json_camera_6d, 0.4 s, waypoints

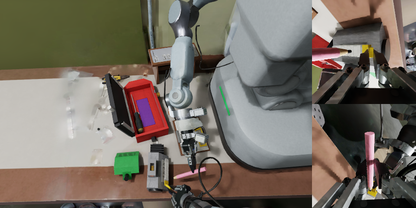R 149 261 722, 15 98 -9, -52 1 -85, 13. L 56 348 759, -40 4 92, -40 89 -21, 8. Camera 911, -1 -54 -84
{"right": {"position": [0.149, 0.261, 0.722], "rotation": [0.837, -0.178, -0.517, -0.524, 0.006, -0.851], "gripper": 0.013}, "left": {"position": [0.056, 0.348, 0.759], "rotation": [0.824, 0.455, 0.337, -0.404, 0.890, -0.212], "gripper": 0.008}}

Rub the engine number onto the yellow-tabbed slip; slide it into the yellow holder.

{"right": {"position": [0.148, 0.261, 0.724], "rotation": [0.838, -0.177, -0.516, -0.523, 0.006, -0.852], "gripper": 0.000}, "left": {"position": [0.055, 0.348, 0.761], "rotation": [0.824, 0.455, 0.338, -0.404, 0.890, -0.212], "gripper": 0.000}}
